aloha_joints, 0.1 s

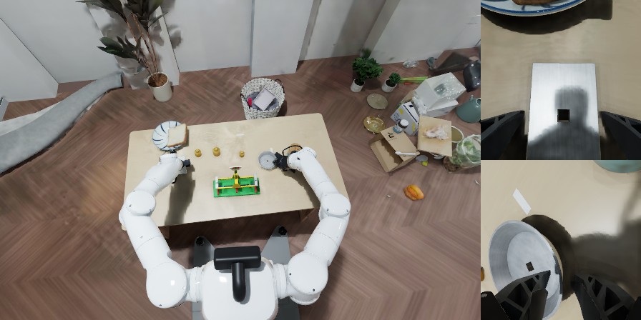R joints -20 -50 -6 -50 162 35 -29, 580 -233 27, 32 38 -87, -56 -66 -50, 26. L joints 2 -57 41 -54 -138 25 21, 607 310 18, 42 6 -91, 14 -99 0, 78. Camera 1 -6 1289, 44 -2 -90, -5 -100 0
[0.043, -1.003, 0.717, -0.943, -2.407, 0.436, 0.363, 0.99, -0.348, -0.879, -0.099, -0.873, 2.819, 0.610, -0.512, 0.33]

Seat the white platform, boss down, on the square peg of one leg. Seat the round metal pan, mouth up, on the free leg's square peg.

[0.060, -1.020, 0.716, -0.910, -2.404, 0.440, 0.346, 0.95, -0.377, -0.902, -0.053, -0.842, 2.784, 0.622, -0.517, 0.28]
